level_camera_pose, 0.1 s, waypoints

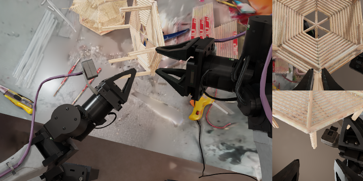R 51 429 201, -85 37 37, 5 76 -65, 41. L -14 531 215, 68 -5 73, 28 -91 -32, 9. Camera 835, 0 95 31, 100 0 0
R513607300415537537505576435041 L497633304568495573528409468009

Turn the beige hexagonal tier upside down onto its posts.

R510609304416537540503577436040 L497633304568495573528409468000
